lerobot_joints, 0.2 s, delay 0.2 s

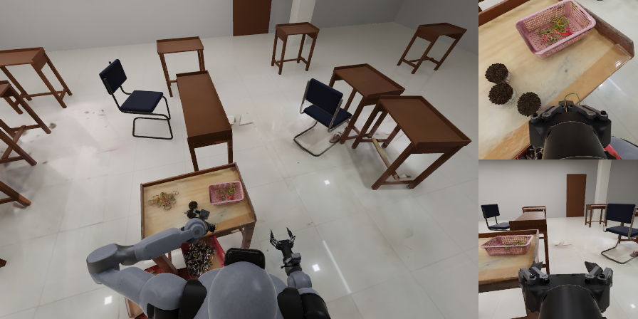R joints -101 70 30 129 17 -13 -2, 409 -196 314, 95 18 -27, 19 -98 0, 90. L joints 15 -25 40 -124 -109 37 -56, 429 185 255, 45 -14 -88, -29 -96 0, 3. Camera -78 11 1427, 66 3 -75, 6 -100 1
{"right_j1.pos": -101.0, "right_j2.pos": 69.5, "right_j3.pos": 29.7, "right_j4.pos": 129.3, "right_j5.pos": 16.6, "right_j6.pos": -12.9, "right_j7.pos": -1.7, "right_grip.pos": 100, "left_j1.pos": 15.4, "left_j2.pos": -24.5, "left_j3.pos": 40.1, "left_j4.pos": -123.9, "left_j5.pos": -109.2, "left_j6.pos": 36.8, "left_j7.pos": -55.5, "left_grip.pos": 3}

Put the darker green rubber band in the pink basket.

{"right_j1.pos": -101.0, "right_j2.pos": 69.5, "right_j3.pos": 29.7, "right_j4.pos": 129.3, "right_j5.pos": 16.6, "right_j6.pos": -12.9, "right_j7.pos": -1.7, "right_grip.pos": 100, "left_j1.pos": 5.4, "left_j2.pos": -30.4, "left_j3.pos": 43.9, "left_j4.pos": -113.9, "left_j5.pos": -112.1, "left_j6.pos": 39.6, "left_j7.pos": -54.1, "left_grip.pos": 0}
